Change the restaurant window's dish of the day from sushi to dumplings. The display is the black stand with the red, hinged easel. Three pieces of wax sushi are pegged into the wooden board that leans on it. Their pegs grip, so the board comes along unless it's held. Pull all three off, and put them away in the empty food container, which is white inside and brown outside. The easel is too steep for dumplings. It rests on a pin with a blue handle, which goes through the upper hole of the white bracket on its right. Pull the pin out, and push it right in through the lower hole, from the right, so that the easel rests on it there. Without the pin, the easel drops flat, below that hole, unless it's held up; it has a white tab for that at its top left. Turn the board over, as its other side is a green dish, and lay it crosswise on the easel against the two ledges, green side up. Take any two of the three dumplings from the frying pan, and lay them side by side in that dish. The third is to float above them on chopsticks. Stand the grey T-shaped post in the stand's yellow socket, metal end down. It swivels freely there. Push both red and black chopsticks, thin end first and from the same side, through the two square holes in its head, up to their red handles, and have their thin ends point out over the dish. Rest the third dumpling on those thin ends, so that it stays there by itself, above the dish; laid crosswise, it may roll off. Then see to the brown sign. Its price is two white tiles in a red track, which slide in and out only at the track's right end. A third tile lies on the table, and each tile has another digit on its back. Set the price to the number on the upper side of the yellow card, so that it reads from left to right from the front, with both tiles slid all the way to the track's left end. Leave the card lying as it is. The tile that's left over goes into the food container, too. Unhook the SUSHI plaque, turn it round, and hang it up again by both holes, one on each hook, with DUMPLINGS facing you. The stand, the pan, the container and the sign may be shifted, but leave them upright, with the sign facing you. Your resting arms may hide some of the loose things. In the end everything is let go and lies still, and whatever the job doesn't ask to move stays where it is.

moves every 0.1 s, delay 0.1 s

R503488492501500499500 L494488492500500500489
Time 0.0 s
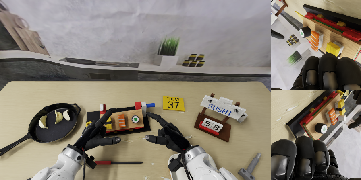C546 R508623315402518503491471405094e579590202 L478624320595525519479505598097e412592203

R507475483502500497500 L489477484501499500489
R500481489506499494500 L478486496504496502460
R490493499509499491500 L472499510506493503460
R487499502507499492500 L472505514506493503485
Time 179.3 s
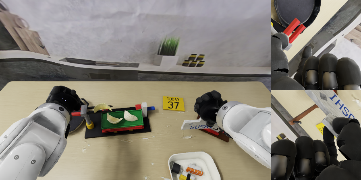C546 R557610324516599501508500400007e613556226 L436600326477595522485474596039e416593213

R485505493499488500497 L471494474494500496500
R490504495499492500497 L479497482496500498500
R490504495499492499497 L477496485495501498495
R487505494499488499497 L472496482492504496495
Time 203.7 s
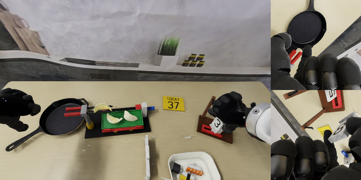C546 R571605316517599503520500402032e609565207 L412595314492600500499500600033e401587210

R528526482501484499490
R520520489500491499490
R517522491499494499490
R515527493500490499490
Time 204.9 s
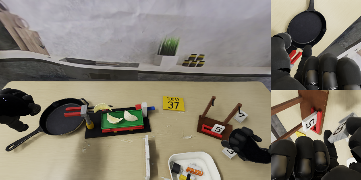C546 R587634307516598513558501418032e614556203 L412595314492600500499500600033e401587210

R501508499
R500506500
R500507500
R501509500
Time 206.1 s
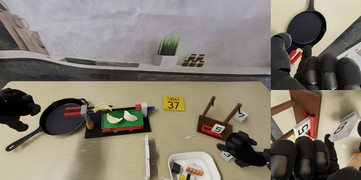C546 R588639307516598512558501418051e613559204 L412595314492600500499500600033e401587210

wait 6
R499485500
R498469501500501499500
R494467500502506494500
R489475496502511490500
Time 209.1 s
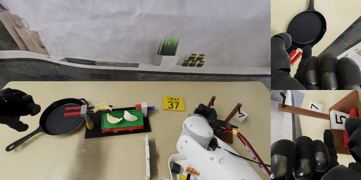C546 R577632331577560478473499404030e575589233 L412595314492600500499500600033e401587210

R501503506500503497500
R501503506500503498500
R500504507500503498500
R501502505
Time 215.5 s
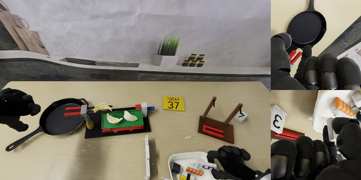C546 R558631290449586498478485404006e575581173 L412595314492600500499500600033e401587210

R498511499
R498510500
R498509500
R499508500
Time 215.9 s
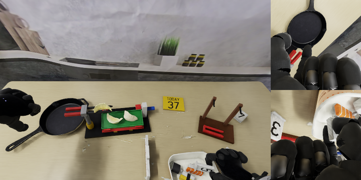C546 R558635290449586498478485404006e574581173 L412595314492600500499500600033e401587210

R499509500
R499508500
R498506500
R498503500500500500524
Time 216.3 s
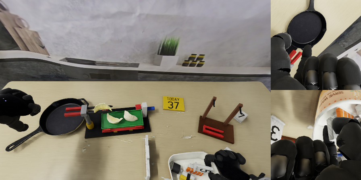C546 R558637290449586498478485404006e574582174 L412595314492600500499500600033e401587210

R498503499500500500524
R499502499500499500513
R499502499
hold
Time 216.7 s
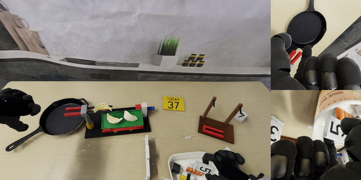C546 R558638290449586498479485403023e574582174 L412595314492600500499500600033e401587210

hold
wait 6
R501485502
R503470503
R513468506503506502500
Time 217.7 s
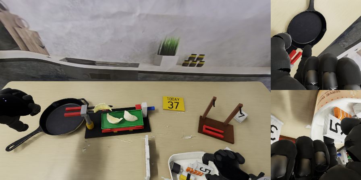C546 R558633290449586497480484403023e574581173 L412595314492600500499500600033e401587210

R520477507506512503500
R524491505507515504500
R525499503507515505500
R526505502506515505500
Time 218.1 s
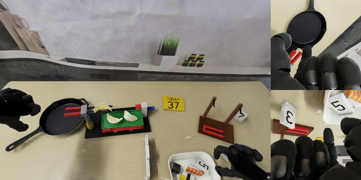C546 R566627293445582515463492408023e569581170 L412595314492600500499500600033e401587210

R526505502506516505500
R526505502507516505500
R526505503507515506500
R526505503506515506500
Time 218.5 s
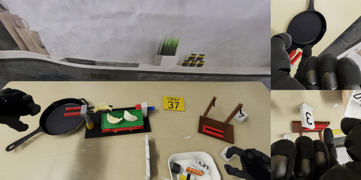C546 R576629294444575536444498417023e562582169 L412595314492600500499500600033e401587210

R527504504507516505500
R516502502504510503500
R513503501503508503500
R516502503505509503500
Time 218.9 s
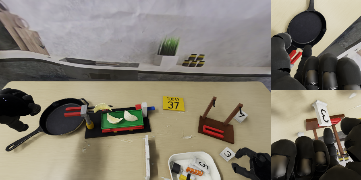C546 R584630296447569550431500427023e556584171 L412595314492600500499500600033e401587210

R517503502504510503500
R510501501502506502500
R508501501502505502500
R510501501502505502500
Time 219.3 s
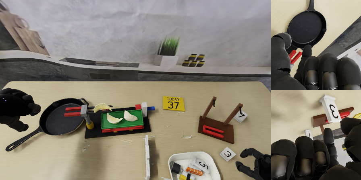C546 R588631297450564558424501435023e553586173 L412595314492600500499500600033e401587210

R510501501502505502500
R509500501503505501500
R509501501502505502500
R509502500502505502500
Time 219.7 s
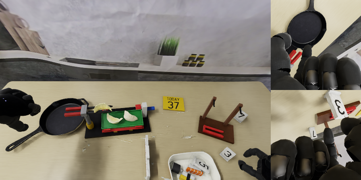C546 R591631297452562563421501439023e552587174 L412595314492600500499500600033e401587210

R507501500502504501500
R504501500
R503500500
R502500500
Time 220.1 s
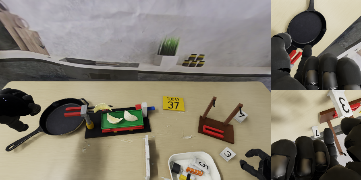C546 R592631298454560565419501441023e550587175 L412595314492600500499500600033e401587210

R502500499
R502500499
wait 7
R495508507500503500500
R490515514500505500500
R485515518
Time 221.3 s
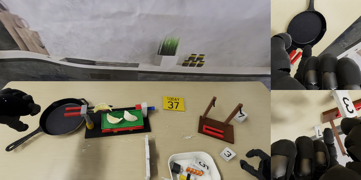C546 R592634299457560567416502446023e549588177 L412595314492600500499500600033e401587210

R488511516
R490510514
R489510514
R492506509500500500475
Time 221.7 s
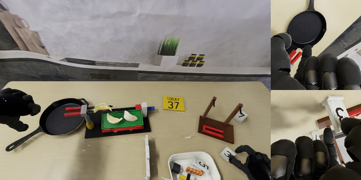C546 R588639305457560568416501446023e548591182 L412595314492600500499500600033e401587210

R495501504500500500475
R498500502
R498500501
R498500501
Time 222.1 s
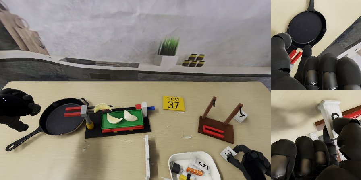C546 R587639306458560568416501446007e547591183 L412595314492600500499500600033e401587210

R498492501
R498484501
R498479501
R499479501
R499487501
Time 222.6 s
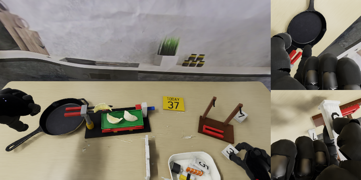C546 R587632306458560568416501446007e547591181 L412595314492600500499500600033e401587210

R500494500
hold
hold
hold
